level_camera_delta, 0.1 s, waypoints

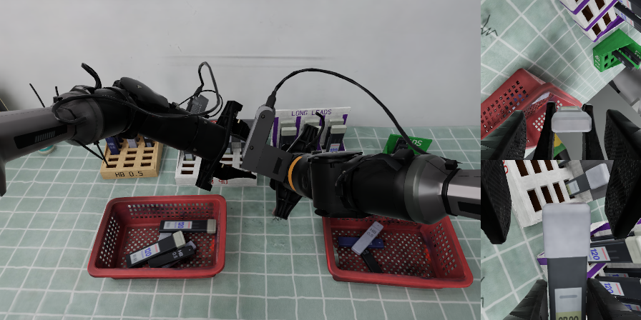R 65 417 371, -14 70 70, 34 -63 70, 22. L 13 399 375, 76 63 14, 36 -60 71, 44. Camera 553, -1 73 68, 100 2 0

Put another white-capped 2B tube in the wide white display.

R501500500500499500479 L511508502499497501499
